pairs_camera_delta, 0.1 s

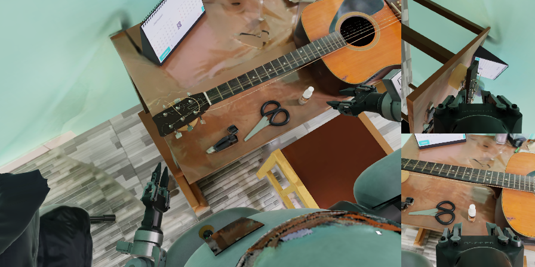R 376 -101 1018, -37 -18 91, 77 -61 19, 48. L -109 99 1033, 13 -88 45, -47 -45 -76, 31. Camera 1111, 0 -29 -96

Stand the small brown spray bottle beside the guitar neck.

done
